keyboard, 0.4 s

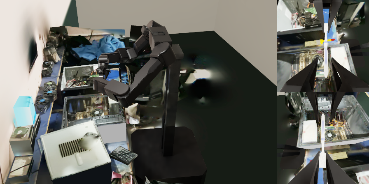R -259 1083 1718, 3 71 -70, -100 0 -5, 15. L -259 1071 1608, -3 77 64, 100 1 4, 39. Base. Camera 1324, 0 56 83, 100 0 0

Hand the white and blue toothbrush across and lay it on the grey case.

R> x15 L> a1 f13 w3 x1
